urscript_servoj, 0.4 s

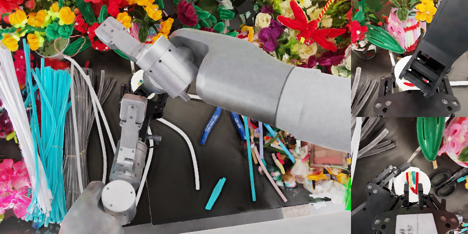R joints 40 5 -79 -62 75 53 -31, 389 51 60, 19 15 -97, 65 -76 0, 14. L joints 6 6 35 -52 -7 -28 11, 393 57 40, 91 -28 -31, -30 -95 0, 54. Camera 123 35 1035, 19 -3 -98, -14 -99 0
servoj([0.7034, 0.0914, -1.3848, -1.0762, 1.3027, 0.9195, -0.5496]) # right
rq_move(204) # right
servoj([0.1006, 0.0981, 0.6181, -0.9076, -0.1305, -0.4890, 0.1933]) # left
rq_move(58) # left

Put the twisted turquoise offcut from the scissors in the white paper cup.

servoj([0.7053, 0.1197, -1.3489, -1.1504, 1.3461, 0.9655, -0.6122]) # right
rq_move(208) # right
rq_move(62) # left
